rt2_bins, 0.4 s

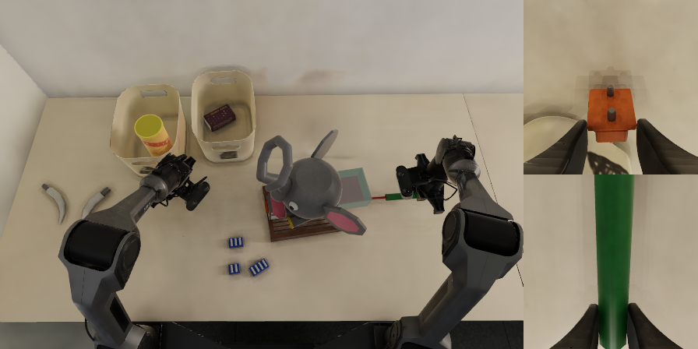R 362 -413 52, -3 -6 -100, 100 8 -4, 18. L 385 268 61, 25 29 -93, -80 60 -3, 33. Camera 21 8 915, 42 1 -91, 0 -100 -1

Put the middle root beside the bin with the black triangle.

0 129 130 128 128 129 132 249 128 128 122 128 129 129 184
